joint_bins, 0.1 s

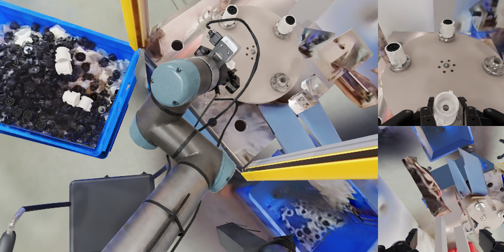R joints -140 -81 -72 -100 113 -47, 263 -704 537, 48 3 -88, -2 100 3, 88. L joints 35 -53 79 -158 -95 -174, 592 -297 176, 32 -60 -74, -88 -47 0, 38. Camera 342 -55 821, 17 -16 -97, -24 -96 11

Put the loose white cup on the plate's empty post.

128 128 128 128 128 128 255 128 128 129 128 128 128 1
